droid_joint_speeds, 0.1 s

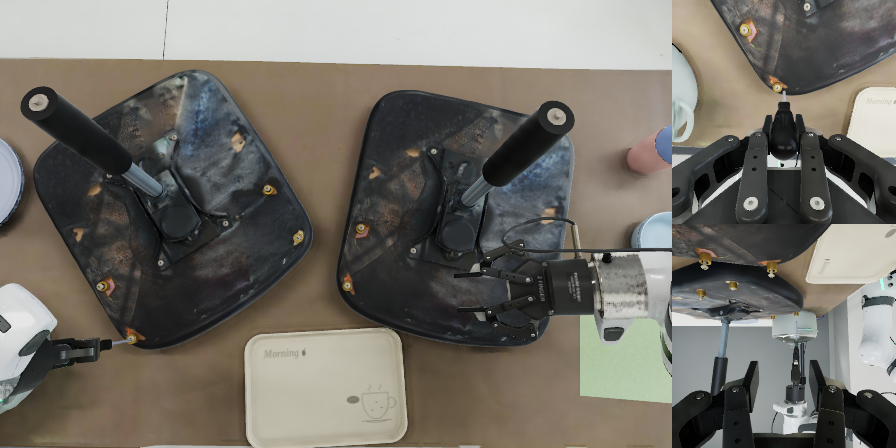R joints -7 -9 5 -134 68 100 56, 449 -181 238, -7 91 -42, -100 -7 1, 45. L joints 46 -49 -41 -138 -32 94 18, 364 366 235, -2 -5 -100, 10 -99 5, 26. Camera 450 15 874, 15 -1 -99, 1 -100 1

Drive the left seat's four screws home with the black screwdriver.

[0.00, 0.00, 0.00, 0.00, 0.00, 0.00, 0.00, 0.48, 0.42, -0.29, -0.18, 0.06, -0.27, -0.26, -1.53, 1.00]
